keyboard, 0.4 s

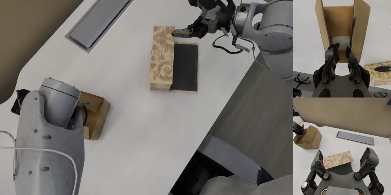R 92 462 333, -90 30 33, 34 -2 94, 121. L -256 613 80, -29 95 9, 30 0 95, 18. Camera 771, 1 98 20, 100 -1 0

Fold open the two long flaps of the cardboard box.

L> a1 f1 w1 j2 z51
